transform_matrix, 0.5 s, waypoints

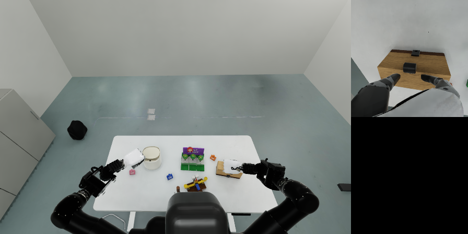R 403 -315 92, 16 -24 -96, 24 95 -20, 35, tips -25 132 202, -32 183 214, -39 127 163, -60 130 156, -81 134 150. L 446 259 160, 8 -21 -97, 67 -71 21, 0, tips 29 123 188, 30 160 196, 37 127 148, 58 132 141, 79 136 135. Camera -72 22 1126, 69 1 -73, -2 -100 -3
right matrix: -0.957 0.243 0.157 0.403 0.200 0.949 -0.245 -0.315 -0.208 -0.203 -0.957 0.092; gripper: 0.035; thumb: -0.025 0.132 0.202; index: -0.032 0.183 0.214; middle: -0.039 0.127 0.163; ring: -0.060 0.130 0.156; little: -0.081 0.134 0.150
left matrix: 0.738 0.671 0.076 0.446 0.669 -0.712 -0.211 0.259 -0.087 0.207 -0.974 0.160; gripper: 0.000; thumb: 0.029 0.123 0.188; index: 0.030 0.160 0.196; middle: 0.037 0.127 0.148; ring: 0.058 0.132 0.141; little: 0.079 0.136 0.135

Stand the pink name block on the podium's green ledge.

right matrix: -0.957 0.243 0.156 0.403 0.201 0.948 -0.245 -0.315 -0.207 -0.203 -0.957 0.092; gripper: 0.040; index: -0.032 0.182 0.214
left matrix: 0.770 0.574 0.278 0.468 0.543 -0.819 0.188 0.355 0.336 0.006 -0.942 0.196
